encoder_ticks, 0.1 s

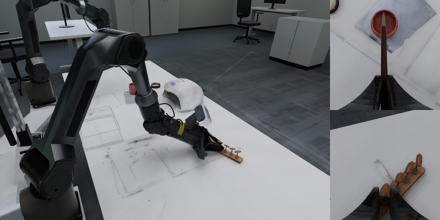R joints 22 127 -51 58 -53 -18, 458 -280 22, 79 -42 -46, -47 -88 -1, 10. L joints 17 97 -66 -24 60 82, 338 324 141, 18 -25 -95, -82 -57 0, 6. Camera 58 -661 458, 42 76 -50, 88 -48 0
2299,3493,1471,2708,1448,1848,10,2247,3152,1301,1777,2729,2986,6

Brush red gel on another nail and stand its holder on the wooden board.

2299,3498,1471,2702,1444,1853,0,2247,3152,1301,1777,2729,2986,0
